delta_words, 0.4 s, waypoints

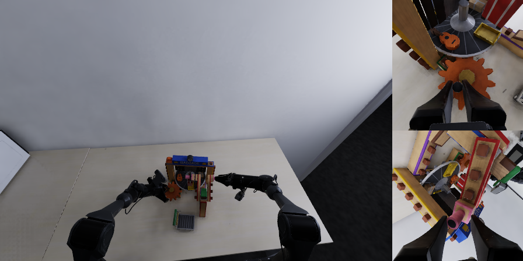R 137 777 409, -87 39 32, -50 -66 -56, 33. L -143 875 399, 49 76 43, 67 -1 -74, 15. Camera 971, 2 72 69, 100 -2 0

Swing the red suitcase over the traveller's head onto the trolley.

R left 2 up 19 near 18 tipaway 14 ccw 7 tipright 5 open 1 L right 1 down 1 near 2 tipaway 0 close 4
